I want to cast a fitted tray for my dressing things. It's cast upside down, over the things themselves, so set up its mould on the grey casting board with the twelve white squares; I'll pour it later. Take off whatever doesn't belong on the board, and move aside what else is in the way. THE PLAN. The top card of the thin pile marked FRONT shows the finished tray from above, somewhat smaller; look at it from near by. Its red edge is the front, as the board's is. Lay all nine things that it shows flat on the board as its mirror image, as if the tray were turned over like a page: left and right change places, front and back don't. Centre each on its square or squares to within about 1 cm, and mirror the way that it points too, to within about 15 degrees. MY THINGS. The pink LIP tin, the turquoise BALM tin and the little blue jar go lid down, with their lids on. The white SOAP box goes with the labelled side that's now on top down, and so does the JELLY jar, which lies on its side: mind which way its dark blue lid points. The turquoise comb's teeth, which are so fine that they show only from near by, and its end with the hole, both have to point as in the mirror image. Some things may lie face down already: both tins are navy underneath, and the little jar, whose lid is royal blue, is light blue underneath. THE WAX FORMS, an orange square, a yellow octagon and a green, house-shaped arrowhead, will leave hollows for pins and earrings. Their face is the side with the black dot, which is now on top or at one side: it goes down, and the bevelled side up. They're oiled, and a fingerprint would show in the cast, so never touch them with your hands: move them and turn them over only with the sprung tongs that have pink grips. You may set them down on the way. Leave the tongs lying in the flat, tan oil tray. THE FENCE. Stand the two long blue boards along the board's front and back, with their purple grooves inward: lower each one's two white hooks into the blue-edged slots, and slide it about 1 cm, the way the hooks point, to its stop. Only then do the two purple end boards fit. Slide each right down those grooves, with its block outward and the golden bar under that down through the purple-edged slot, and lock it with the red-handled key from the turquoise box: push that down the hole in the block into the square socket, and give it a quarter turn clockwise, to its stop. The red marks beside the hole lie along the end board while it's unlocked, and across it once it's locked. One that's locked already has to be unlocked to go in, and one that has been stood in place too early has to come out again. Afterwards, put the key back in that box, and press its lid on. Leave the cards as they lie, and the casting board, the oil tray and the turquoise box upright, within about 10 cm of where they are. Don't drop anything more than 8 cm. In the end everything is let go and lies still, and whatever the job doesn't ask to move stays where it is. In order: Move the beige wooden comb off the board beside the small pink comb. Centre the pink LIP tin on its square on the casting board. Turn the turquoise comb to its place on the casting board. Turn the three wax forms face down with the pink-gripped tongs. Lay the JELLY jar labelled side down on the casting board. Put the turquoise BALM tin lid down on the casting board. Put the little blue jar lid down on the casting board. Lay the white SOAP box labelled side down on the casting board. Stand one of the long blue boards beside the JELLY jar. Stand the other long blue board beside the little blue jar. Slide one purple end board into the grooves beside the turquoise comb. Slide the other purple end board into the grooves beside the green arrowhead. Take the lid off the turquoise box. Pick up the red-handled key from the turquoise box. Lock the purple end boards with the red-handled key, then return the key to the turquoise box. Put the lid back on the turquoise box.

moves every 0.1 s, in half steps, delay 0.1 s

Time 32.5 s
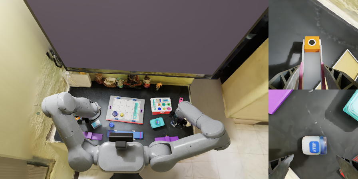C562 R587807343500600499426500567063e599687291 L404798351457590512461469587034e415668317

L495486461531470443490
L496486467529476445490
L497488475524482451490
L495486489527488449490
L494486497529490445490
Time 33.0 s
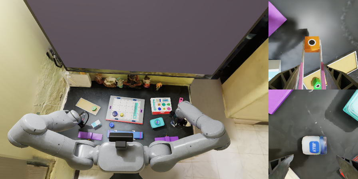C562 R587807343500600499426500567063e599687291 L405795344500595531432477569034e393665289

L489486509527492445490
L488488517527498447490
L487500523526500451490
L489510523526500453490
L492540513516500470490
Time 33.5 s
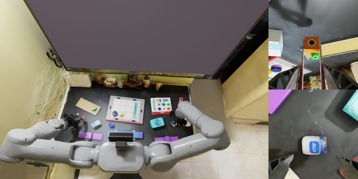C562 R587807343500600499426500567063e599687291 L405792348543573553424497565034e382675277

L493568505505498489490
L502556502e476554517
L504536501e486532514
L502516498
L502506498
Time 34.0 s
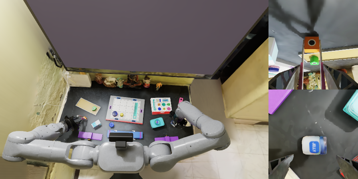C562 R587807343500600499426500567063e599687291 L403803349549566557424501565034e374689279

hold
hold
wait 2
L500498502500502498514
L500498502500502500506
hold
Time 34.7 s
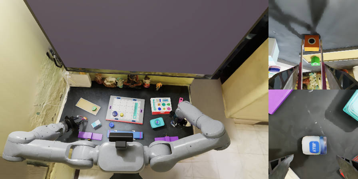C562 R587807343500600499426500567063e599687291 L404803349549566557424501565041e374690279

hold
hold
hold
hold
L503498504491500509500
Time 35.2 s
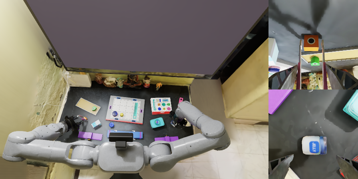C562 R587807343500600499426500567063e599687291 L404803349549566557424501565042e374689279

L509498509480500518500
L518490520468500528500
L521488525459500537500
L528488530457504539500
L530496530455504541500
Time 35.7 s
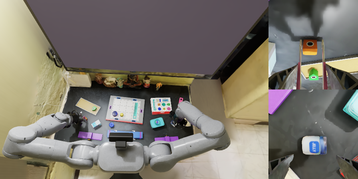C562 R587807343500600499426500567063e599687291 L405804352529590534423501563042e379683285

L530504530453504540500e537502620
L532512530453504538500e577490657
L525526525450504544500
L522532521448504544500
L518534520453504540500
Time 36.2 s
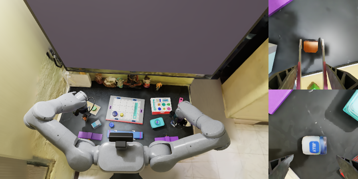C562 R587807343500600499426500567063e599687291 L411805357492599489422501563042e395683314

L514534518457504537500e660552619
L510528513468504528500e639544582
L498518514481504524500
L497510506491500511500
L496506503e523508507
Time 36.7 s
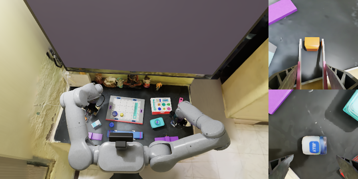C562 R587807343500600499426500567063e599687291 L414811360468586461423501564042e424693338

L496502501e512500502
hold
hold
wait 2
L500500498502502500500
L504500499502504498500
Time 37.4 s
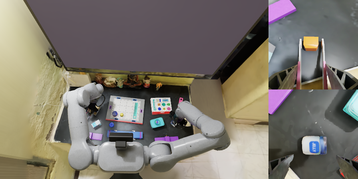C562 R587807343500600499426500567063e599687291 L413812361467586461423500564042e427693338

L504498497500502498478e518490498
L502500500502500498478e518492500
L498498500502502502486
L498498500500502502486
L500498500500500500486
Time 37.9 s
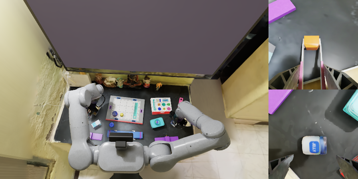C562 R587807343500600499426500567063e599687291 L414812360467587462424500565034e429692338

hold
hold
hold
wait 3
L500474500
L502450500
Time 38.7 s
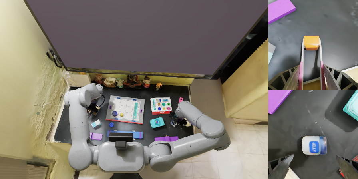C562 R587807343500600499426500567063e599687291 L414811360468587462424500565034e429690337

L525430509506508487490e520430470
L549424512512514471490e520414456
L568430517519522460490
L587446517522526450490
L599458515521526446490
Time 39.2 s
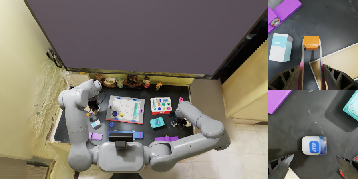C562 R587807343500600499426500567063e599687291 L426796363486595474435511575034e429675329

L599464517521526444490
L599472515521526444490
L597478514519526444490
L599482515519526444490
L597486512519524446490
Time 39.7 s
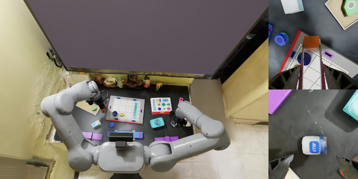C562 R587807343500600499426500567063e599687291 L452788368531595491465520592034e414671321

L597494510519526446490
L597498512519526444490
L595506514519526444490
L593514514519526446490
L583532513516522452490
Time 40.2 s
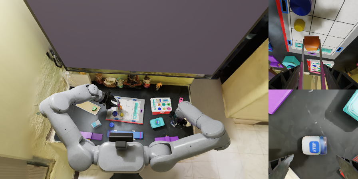C562 R587807343500600499426500567063e599687291 L478786371572569494499510599034e405685326

L573548509513520457490
L542564503507512477490
L514572500501502494490
L502552500
L500534498
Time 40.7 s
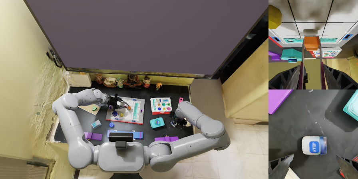C562 R587807343500600499426500567063e599687291 L490798373586550490511500599034e409705335

L500516500
L500506500
hold
hold
L500500502500500500514
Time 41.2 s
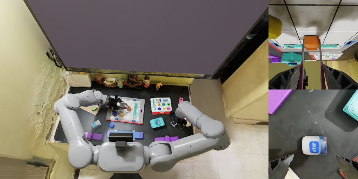C562 R587807343500600499426500567063e599687291 L490801373586550490511500599034e410708336

L502500500500500500507
hold
hold
hold
hold
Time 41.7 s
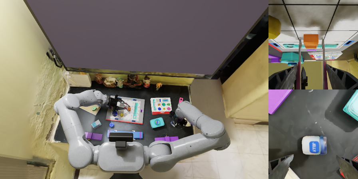C562 R587807343500600499426500567063e599687291 L490801373586550490511500599043e409707336

hold
L500476500
L500450500
L471428502502490496500
L445422501502478496500
L405446498503462494500
L384464493505452493500
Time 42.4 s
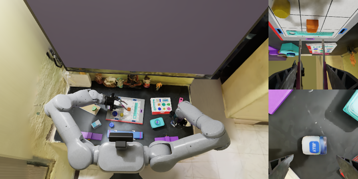C562 R587807343500600499426500567063e599687291 L483788373587549500500499600043e400699328

L371488488501448490500
L372494490503448490500
L372506490503446490500
L374510490503446488500
L376520488503448488500
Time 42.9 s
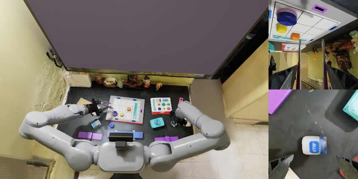C562 R587807343500600499426500567063e599687291 L451787370581543541455498589043e378697302

L378528491503450490500e466530419
L388536490503454492500e479528445
L398542491503458492500
L424536492503470494500
L448526493501480496500
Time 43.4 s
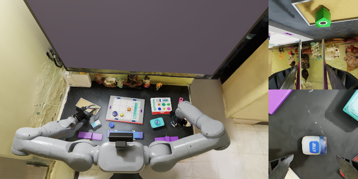C562 R587807343500600499426500567063e599687291 L423795368560535572424499564043e371704286

L474512497500490498500
L490506499
hold
hold
hold
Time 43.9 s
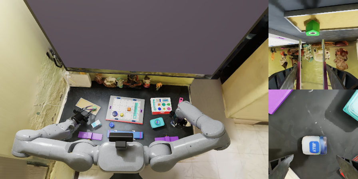C562 R587807343500600499426500567063e599687291 L418798368556534576420500559043e370708284

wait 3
L501520504500496500500
L505542507498494502500
L503540504
L499528504
L498514502500498498477
L498504502500498498477
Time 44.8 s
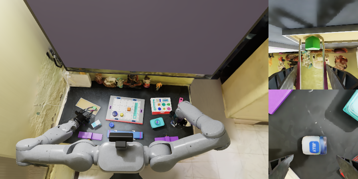C562 R587807343500600499426500567063e599687291 L418806368554536576418500557038e368718276

L500500502500500500486
L500500500500500500486
L500500500500500500486
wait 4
L503484504491500507490
L507470509480502516490
L521466513462508531490
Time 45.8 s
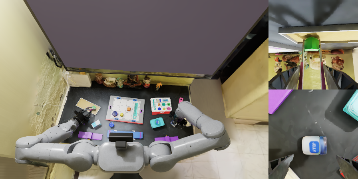C562 R587807343500600499426500567063e599687291 L418804370551540576417501555034e370713281

L524468519446508544490
L531466528446510546490
L532470532448510546490
L532484532446510546490
L532492534444510545490
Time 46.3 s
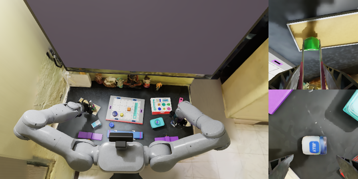C562 R587807343500600499426500567063e599687291 L422799374528587541419499558034e387682304

L530504532444510545490
L528514532446510546490
L523522527451508540490
L521526525455506537490
L514530518466504530490
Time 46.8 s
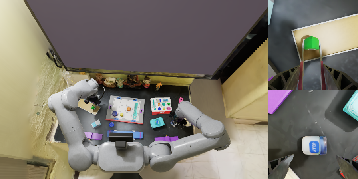C562 R587807343500600499426500567063e599687291 L427801380492599490422500563034e419681330

L514532516473504523490e607570548
L507530507482502514490e585552531
L499526508493504511490
L498516502
L500508500
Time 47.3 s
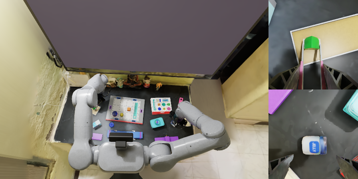C562 R587807343500600499426500567063e599687291 L429807382478594473424500565034e438694340

hold
hold
hold
L500500498500500500514
L500500498500500500507
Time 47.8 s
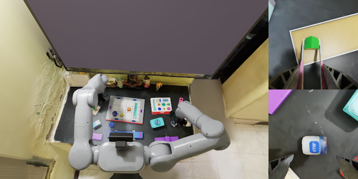C562 R587807343500600499426500567063e599687291 L429808382477594473424500565036e439695340

hold
hold
hold
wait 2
L496494498511500489500
L495488493525500479500
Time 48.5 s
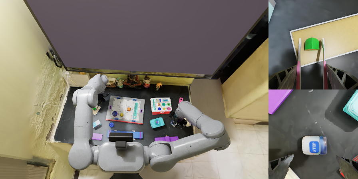C562 R587807343500600499426500567063e599687291 L429808382478594475424500565043e436693339

L486476482539498467500
L487470476548498456500e389408423
L482472467551498450500e372432409
L476478465552498452500
L475490461551496450500
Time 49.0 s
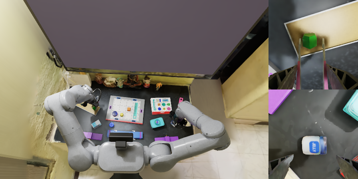C562 R587807343500600499426500567063e599687291 L426802380513598517425498567043e412677323

L477496461551496448500
L473506460551494450500
L473512462551494450500
L472520464548496452500
L470530466546496455500
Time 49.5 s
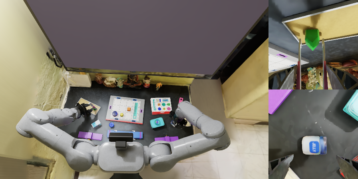C562 R587807343500600499426500567063e599687291 L421801373552562559425499567043e382689303

L473528474532496468500
L478524481519494478500e460602420
L491510495511498489500e477560443
L488506498502494496500
hold
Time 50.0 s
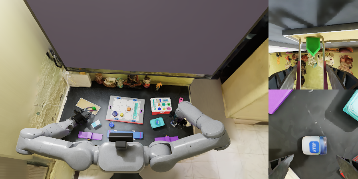C562 R587807343500600499426500567063e599687291 L417805368561535571424501565043e370712288

hold
hold
hold
L500470500500504500500
L500438502
L499446520504516499500e501476492
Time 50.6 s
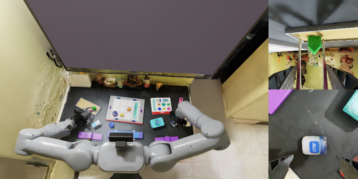C562 R587807343500600499426500567063e599687291 L417802367562536570425502566043e370711287

L501476522504530501500e491532473
L489492521504514501500
L491496511
hold
hold
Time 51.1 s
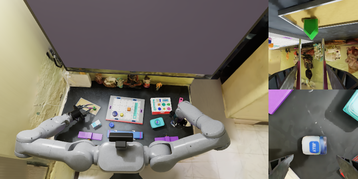C562 R587807343500600499426500567063e599687291 L417796371570534562434500575043e370711285

hold
L497522494500492500500
L495540489502484498500
L500542486501490496500
L501536492
L500524498498500502477
L505514495498502502477
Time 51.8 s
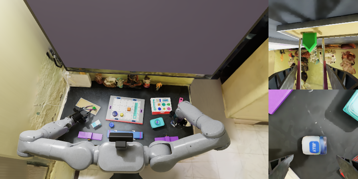C562 R587807343500600499426500567063e599687291 L416804370566533567429500570039e370715286

L502500500500500500486
L500500500500500500486
L500500500500500500486
hold
hold
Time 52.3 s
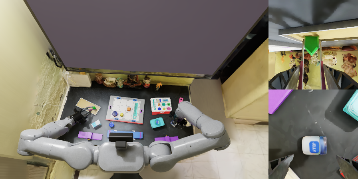C562 R587807343500600499426500567063e599687291 L417805369566533567429500570034e370715287

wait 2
L496476499
L500472500
L503446510
L529442510494516513490
L548446506484536534490e539362588
L565464508481546542490e547390573
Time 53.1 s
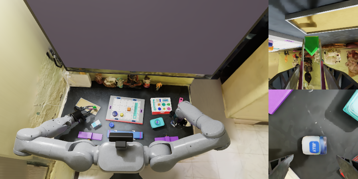C562 R587807343500600499426500567063e599687291 L420797369569541560434500575034e372705288

L574486507479546542490
L580494508480544546490
L582496506480542548490
L582496504482540546490
L578496506484536546490
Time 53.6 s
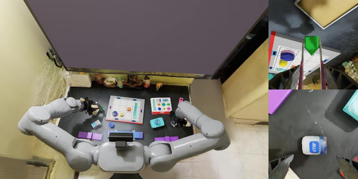C562 R587807343500600499426500567063e599687291 L438794371559577523468497595034e389683308

L580498504485534553490
L584498507489534557490
L584498509493530556490
L580498508495526554490
L584498507497524556490
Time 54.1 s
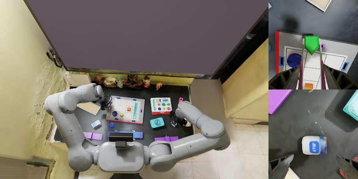C562 R587807343500600499426500567063e599687291 L457794372518598501494500600034e422672324

L590498509501522559490
L590508509503520557490
L586518509505520555490
L556544505504512533490
L528568502500506512490e520566535
